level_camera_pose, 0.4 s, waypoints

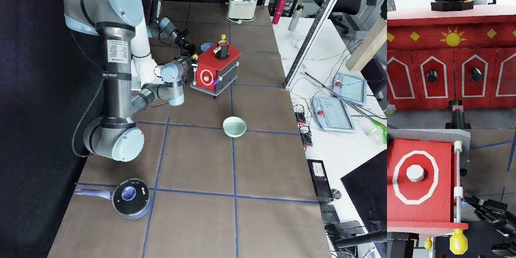R -5 730 982, 32 39 86, -94 0 35, 39. L 23 888 1211, 69 48 -55, -64 5 -77, 17. Camera 1024, 1 82 57, 100 -1 0
R499682495532539586406500535039 L506722553569548445436505423017

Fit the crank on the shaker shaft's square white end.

L507722552569548446436505423000
